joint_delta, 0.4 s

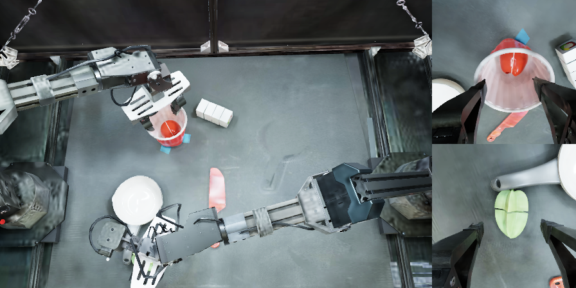R joints 13 51 -47 175 -66 -146, -136 156 67, 1 34 -94, 95 -31 -11, 67. L joints 28 11 9 1 71 -99, 174 124 115, -1 4 -100, 58 -81 -3, 58. Camera -197 -3 948, 35 0 -94, -2 -100 -1

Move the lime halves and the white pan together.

R498575438497499503501 L464450500512537496494
